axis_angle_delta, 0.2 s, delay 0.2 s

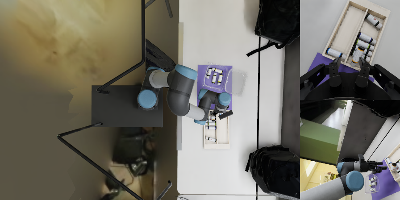R 492 -93 95, 8 -33 -94, -92 -40 7, 50. Camera 38 -51 1980, -1 3 -100, 100 0 -1

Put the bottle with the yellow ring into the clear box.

position: -0.8 -0.1 -0.6; rotation: -0.27 -0.20 -0.94 9.4; gripper: 5.0
